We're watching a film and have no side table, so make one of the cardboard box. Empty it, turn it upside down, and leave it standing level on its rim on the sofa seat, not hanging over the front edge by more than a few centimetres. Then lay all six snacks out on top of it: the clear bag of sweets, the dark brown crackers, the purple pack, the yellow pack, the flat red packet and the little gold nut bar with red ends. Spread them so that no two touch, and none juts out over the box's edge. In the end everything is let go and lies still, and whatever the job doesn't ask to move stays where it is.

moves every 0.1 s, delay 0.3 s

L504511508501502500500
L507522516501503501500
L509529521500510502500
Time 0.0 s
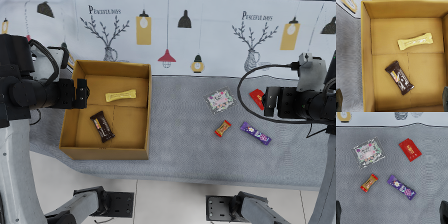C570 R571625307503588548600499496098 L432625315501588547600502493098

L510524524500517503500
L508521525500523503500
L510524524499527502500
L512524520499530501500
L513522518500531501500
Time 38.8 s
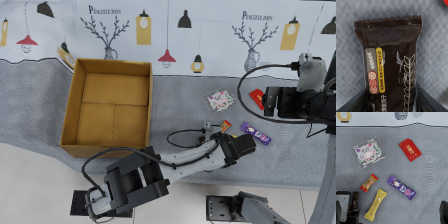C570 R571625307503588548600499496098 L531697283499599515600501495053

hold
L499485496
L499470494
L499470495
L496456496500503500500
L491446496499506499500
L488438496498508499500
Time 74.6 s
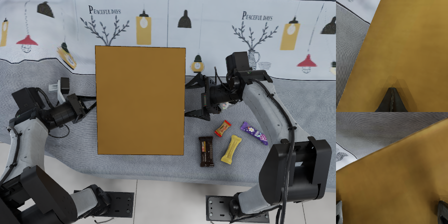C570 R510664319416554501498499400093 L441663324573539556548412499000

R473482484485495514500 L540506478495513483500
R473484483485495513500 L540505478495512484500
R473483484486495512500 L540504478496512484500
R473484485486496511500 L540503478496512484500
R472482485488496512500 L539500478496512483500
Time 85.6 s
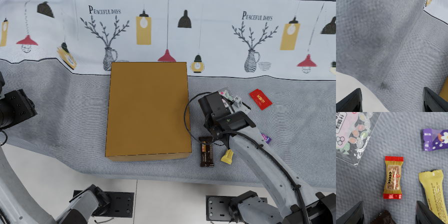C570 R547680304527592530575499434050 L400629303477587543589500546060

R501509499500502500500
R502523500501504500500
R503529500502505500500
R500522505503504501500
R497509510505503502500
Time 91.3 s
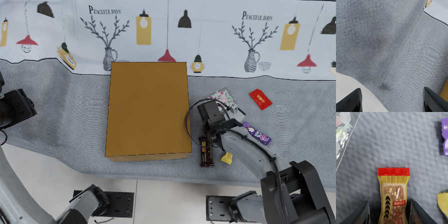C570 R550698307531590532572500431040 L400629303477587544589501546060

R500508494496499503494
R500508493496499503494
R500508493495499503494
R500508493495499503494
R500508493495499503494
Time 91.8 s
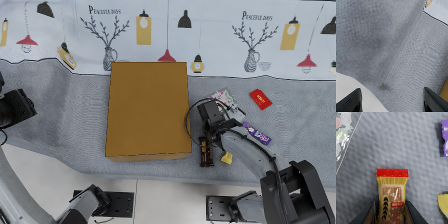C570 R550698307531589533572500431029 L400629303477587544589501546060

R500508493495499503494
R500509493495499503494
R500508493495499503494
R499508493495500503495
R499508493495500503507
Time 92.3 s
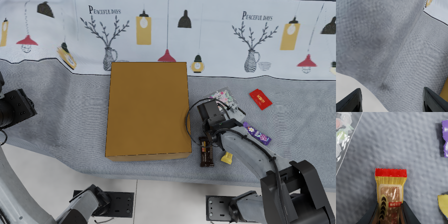C570 R550698307531589533573500431021 L400629303477587544589501546060

R500508492495500503500
R500508492495500503500
R500508493495500503500
R500508492495500503500
R499508492495500503500
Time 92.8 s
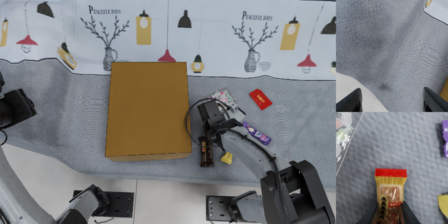C570 R550698307531589533573500431021 L400629303477587544589501546060

R499508492495500503500
R500508492495500503500
R500508492495500503500
R499490497496500503500
R499472501496500503500
R490452500497496503500
R480434499500492502500
R469429492500486501500
R462433485498483499500
R459440482496482497500
R460443481496482496500
R460444482496483495500
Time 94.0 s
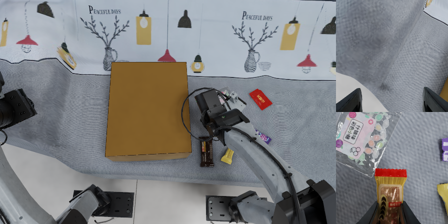C570 R543680310525589537577504437021 L400629303477587544589501546060

R459447484496483493500
R457453485496484492500
R457457485496484492500
R462469486498487493500
R466478487499489493500
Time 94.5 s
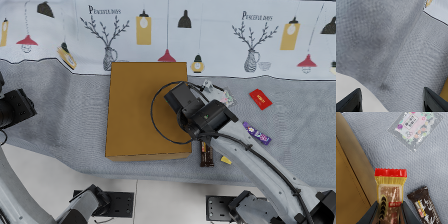C570 R518656308514589542592503462021 L400629303477587544589501546060

R469487488499490494500
R481490492500494495500
R479492494501495497500
R474493494502494498500
R463494494503492498500
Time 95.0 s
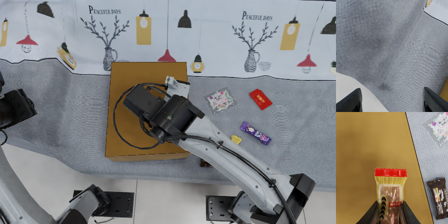C570 R501649305511590543598499478021 L400629303477587544589501546060

R472495495503494499500
R473495497503495499500
R470493498503496500500
R460493498504494501500
R471495496503495500500
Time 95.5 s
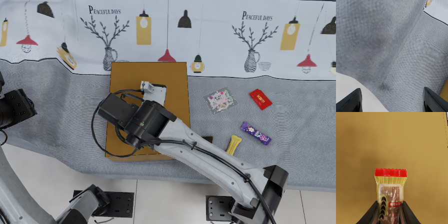C570 R489650303507590544599498488021 L400629303477587544589501546060

R473497495503496500500
R470496497503496500500
R460497497503495501500
R471498496503496499500
R481506496502498498500
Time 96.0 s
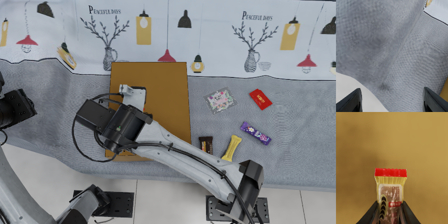C570 R475651303503589546600500495021 L400629303477587544589501546060

R488510497502499498500
R487511498
R485511498503499499500
R485510498503499500500
R485507500503499502500
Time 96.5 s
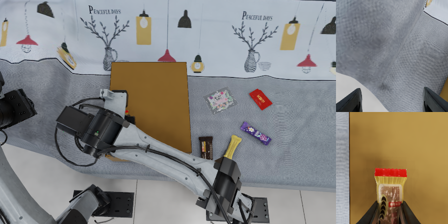C570 R464655302500589546600499500021 L400629303477587544589501546060

R489502501503499502500
R493503502503500501500
R496507501
R497510501
R498511501
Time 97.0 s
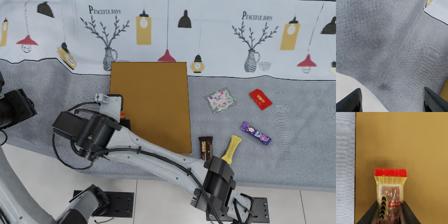C570 R460658301500589546600499502021 L400629303477587544589501546060

R497508502
R496503502
R497500502
R497497502
R498497501
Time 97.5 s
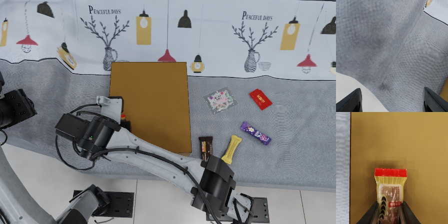C570 R460663301501589546600498502021 L400629303477587544589501546060

R499497501
R499497501
R499497501
R499497501
R499497501
R499497501
R499498500
R499498500
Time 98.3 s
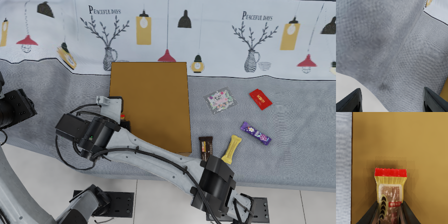C570 R460663302501588547600499502021 L400629303477587544589501546060

R499498500
R499498500
R499498500
R499498500
R499498499
R499498499
R499498499
R499498499
R499498499
R499498499
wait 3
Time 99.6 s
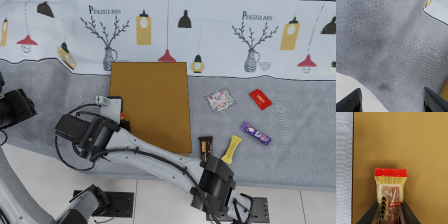C570 R460663302501588548600498502021 L400629303477587544589501546060

hold
R500502500
R500505500
R500504500499500501524
R500501500500500501524
R499497500500500502513
R500498500
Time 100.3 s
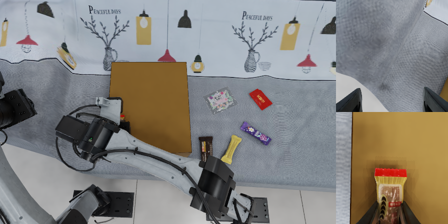C570 R460664302501588548600497502026 L400629303477587544589501546060

R500497500
R500497500
R502483491
R503469482499500500500
R508450472499498501500
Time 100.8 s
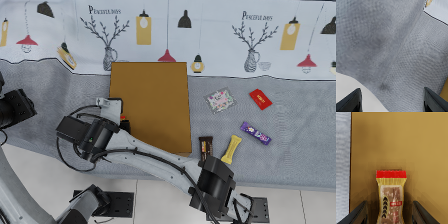C570 R460665302501588548600498502044 L400629303477587544589501546060

R514435466500497502500
R535452472500498500510
R551465481500500499510
R560478489500502499505
R543486495
R539492500500503501508
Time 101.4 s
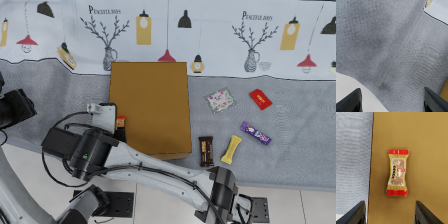C570 R460651292495587549600502506051 L400629303477587544589501546060

R540495504500504502508
R548495505501505503500
R535489506502504505500
R533488504502504505500
R535492503501504503500
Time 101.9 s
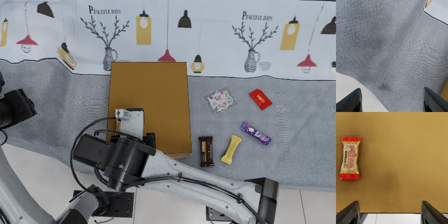C570 R481650288500588548600498503061 L400629303477587544589501546060

R545496502500504501500
R536493503501503502500
R535492500501503502500
R537495498500503501500
R545498497499504499500
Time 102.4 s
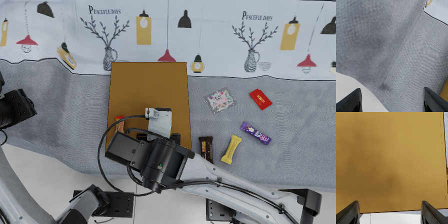C570 R494648288501587549600500498061 L400629303477587544589501546060

R536497498499503499500
R536502496500503500500
R540510495499504499500
R547516495499506499500
R533508498500504501500
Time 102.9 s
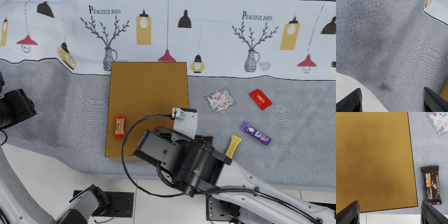C570 R507647287501587550600503492061 L400629303477587544589501546060

R526512499500503501500
R524519499500504501500
R530527498499505500500
R523519498500504501500
R521517499501504502500
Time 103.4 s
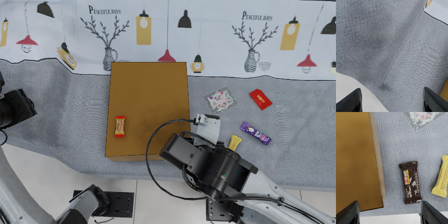C570 R522654285507587549599500485061 L400629303477587544589501546060

R522520499501506502500
R529527498500508501500
R522519499500506501500
R521518499500507502500
R522520500501508502500
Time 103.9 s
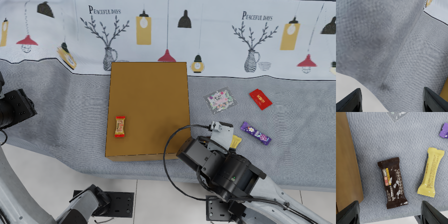C570 R533665283513587547597498477061 L400629303477587544589501546060

R527525498500510502500
R521520498500508502500
R515516500501506503500
R512514501501505503500
R512514500501506503500
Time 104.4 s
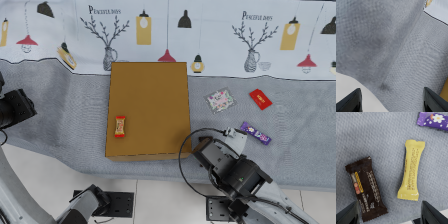C570 R545676281521587544593496463061 L400629303477587544589501546060

R509511500501505503500
R507509501501504503500
R506507501501503503500
R505506501500503502500
R504506500
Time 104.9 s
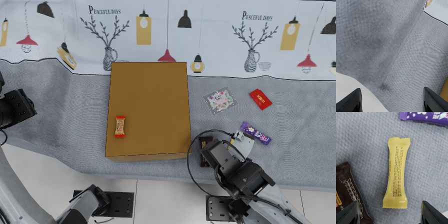C570 R551681280524587543589497455061 L400629303477587544589501546060

R504506500500502502500
R505507499500502502500
R503504500
hold
hold
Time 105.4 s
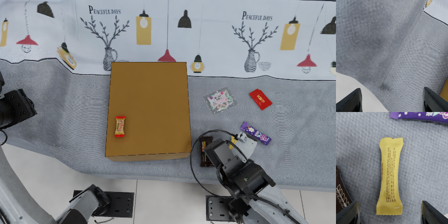C570 R553684280526587542588497452061 L400629303477587544589501546060

hold
hold
hold
R498501498
R498501499
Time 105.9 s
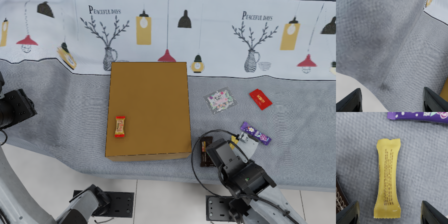C570 R554684280526587543587498451061 L400629303477587544589501546060

hold
hold
hold
R500509500
R501517502
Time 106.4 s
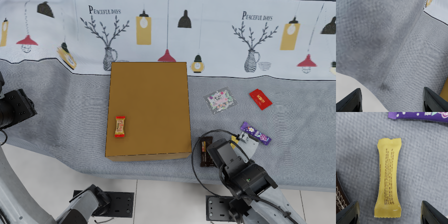C570 R554684280525587543587499451061 L400629303477587544589501546060

R502522504499501500500
R501521507500502501500
R499513509
R499511509
R499509510
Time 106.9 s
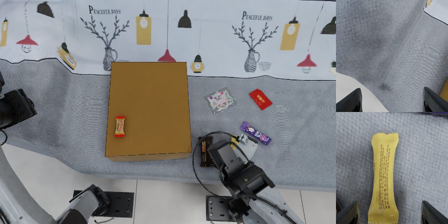C570 R555690280526587541586498450061 L400629303477587544589501546060

R499509508
R499509507
R499508507
R500508507
R500508506
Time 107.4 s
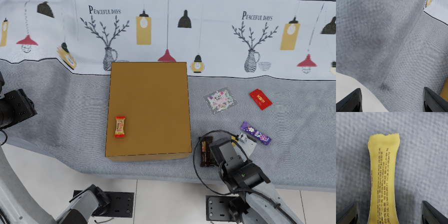C570 R556694282525587541586499449061 L400629303477587544589501546060

R499508506
R499506505
R498504504
R498502503
R499502501500499500495
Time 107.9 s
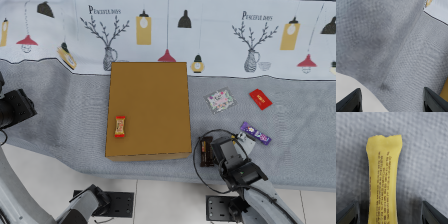C570 R556697283525587542586499449061 L400629303477587544589501546060

R499502500500500500495
R499502500500500500492
R500502499499500500492
R500502499499500500492
R500501499499500500492
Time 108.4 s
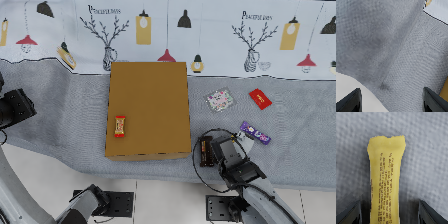C570 R556698284525587542586500449055 L400629303477587544589501546060

R500502499499500500492
R500502499499500500492
R500501499499500500492
R500502499499500500492
R500502499499500500492
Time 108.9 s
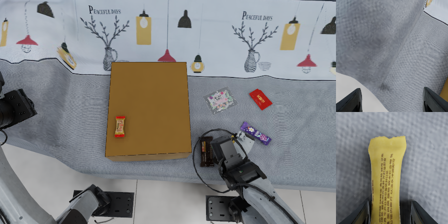C570 R556698284525587542586500450040 L400629303477587544589501546060

R500501499499500500492
R500501499499500500492
R500501499499500500492
R500501499499500500495
R500502499499500500495
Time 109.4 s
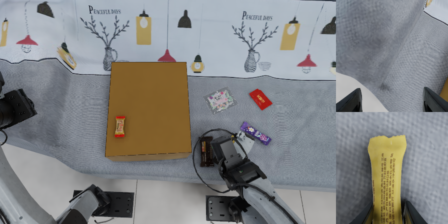C570 R556698284525587542586500450029 L400629303477587544589501546060

R500502499499500500506
R500501499
R500501499
R500502498
R500502498
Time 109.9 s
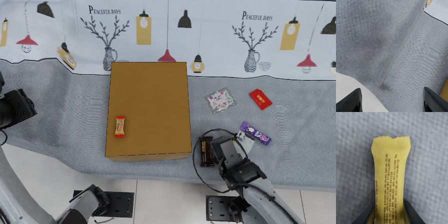C570 R556698284525587542586500450026 L400629303477587544589501546060

R500501499
R500501498
R500501499
R500502498
R500502498
R500501498
R500502498499500499506
R500502498
R500501498
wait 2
R500502498
R500501499
R501501499
R500485500
R500470500501501500500
R489451505499495500500
R479437512499490499500
R466439517497485498500
R460448517493482496500
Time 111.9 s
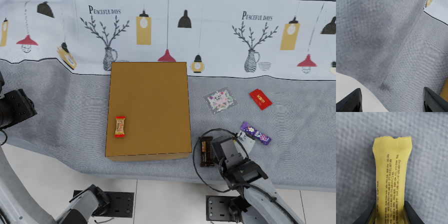C570 R556693285524587543587500450025 L400629303477587544589501546060

R459456518492482495500
R458456520494484496500
R456455522497485498500
R453455524498485499500
R457466522498487498500
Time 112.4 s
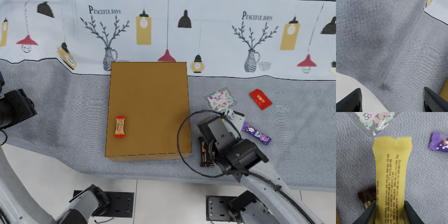C570 R541672296517588545594499467025 L400629303477587544589501546060

R461476519498489498500
R464483516498490498500
R474488510498492498500
R472488512499493499500
R469488515499493500500
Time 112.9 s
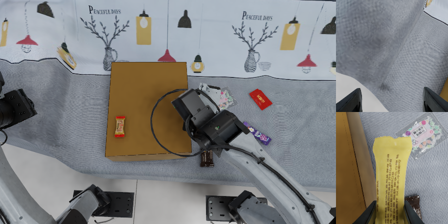C570 R523658308510587548598499482025 L400629303477587544589501546060

R461487521500492501500
R469490515500493500500
R469491514500493500500
R466490517501493501500
R460488522502493501500
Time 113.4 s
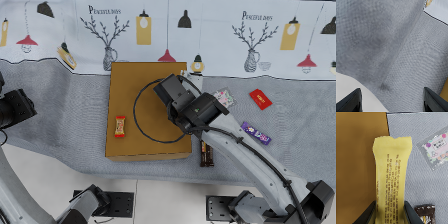C570 R512656316507588548599498489025 L400629303477587544589501546060

R468492516501494501500
R468493515501494501500
R466493517501495501500
R459492522501494501500
R467495515500495500500
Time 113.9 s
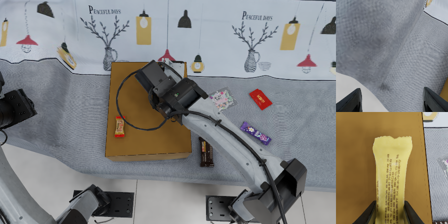C570 R501654324504587550600499495025 L400629303477587544589501546060

R473504510499495499500
R477509506499495498500
R476512507499495499500
R476511507499496499500
R478507507500496501500
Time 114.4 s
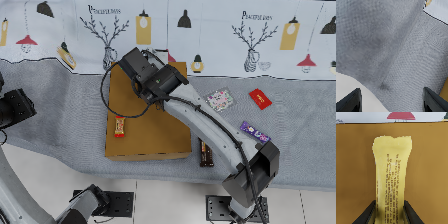C570 R490653333501586551600500498025 L400629303477587544589501546060

R479503507501497502500
R483500504502497502500
R484500504502497502500
R486502504502498502500
R487505504502499502500
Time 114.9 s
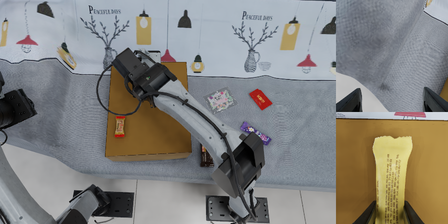C570 R486658335502587549600498501025 L400629303477587544589501546060

R488507504502499502500
R490510504
R491510503
R491508502
R491505502
